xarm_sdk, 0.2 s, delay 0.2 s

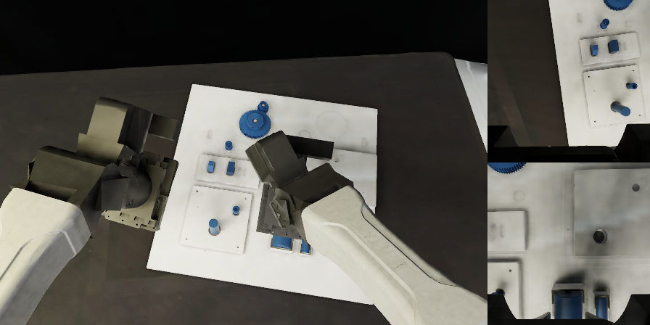R 348 -103 38, 32 -7 -94, -23 -97 -1, 41. L 362 118 118, 34 -12 -93, -35 -94 0, 40. Camera 154 -14 735, 42 -4 -91, -7 -100 1
right.set_servo_cartesian([347.5, -103.0, 37.7, -179.6, -19.3, -13.7])
right.set_gripper_position(474)
left.set_servo_cartesian([361.5, 117.5, 118.5, -179.8, -21.3, -20.4])
left.set_gripper_position(458)

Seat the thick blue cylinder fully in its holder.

right.set_servo_cartesian([348.8, -119.0, 104.5, -179.5, -19.6, -12.5])
right.set_gripper_position(485)
left.set_servo_cartesian([361.5, 117.6, 118.4, -179.8, -21.3, -20.4])
left.set_gripper_position(459)
